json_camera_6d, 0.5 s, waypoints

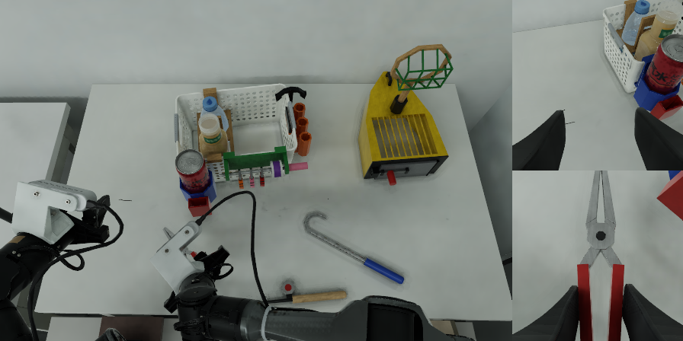R -118 192 767, -16 -6 98, 72 -69 8, 30. L -275 49 639, 21 -46 87, 97 20 -12, 49. Camera 854, -3 -44 -90
{"right": {"position": [-0.118, 0.192, 0.767], "rotation": [-0.678, -0.718, -0.156, 0.716, -0.693, 0.078], "gripper": 0.030}, "left": {"position": [-0.275, 0.049, 0.639], "rotation": [0.117, -0.866, -0.486, 0.971, 0.202, -0.125], "gripper": 0.049}}

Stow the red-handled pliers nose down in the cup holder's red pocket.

{"right": {"position": [-0.072, 0.161, 0.740], "rotation": [-0.974, -0.167, -0.155, 0.187, -0.975, -0.121], "gripper": 0.019}, "left": {"position": [-0.275, 0.049, 0.639], "rotation": [0.119, -0.867, -0.485, 0.971, 0.203, -0.124], "gripper": 0.049}}
